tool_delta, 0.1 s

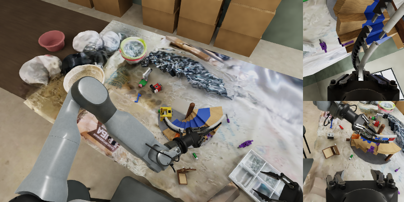R 385 701 96, -47 71 53, 55 -24 80, 69. L 261 760 327, 82 24 52, -42 -35 84, 12. Camera 949, 0 85 53, 100 0 0

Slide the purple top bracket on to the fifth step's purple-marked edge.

R500500500500500500501 L500502498500499499488
